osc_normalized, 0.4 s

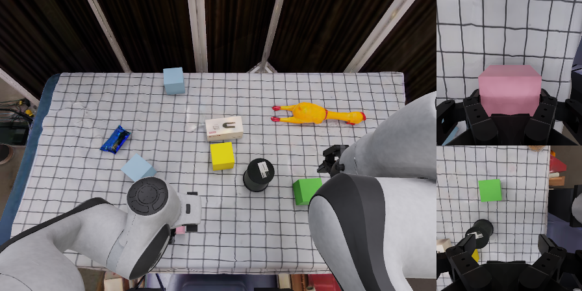R 330 -251 315, -1 1 -100, -100 2 1, 85. L 297 102 75, -3 2 -100, -100 -2 3, 64. Camera 223 -22 838, 37 -1 -93, 0 -100 1

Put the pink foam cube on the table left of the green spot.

[0.000, 0.000, 0.000, 0.000, 0.000, 0.000, -1.00, -0.017, 0.006, -0.059, 0.000, 0.000, 0.000, 0.43]
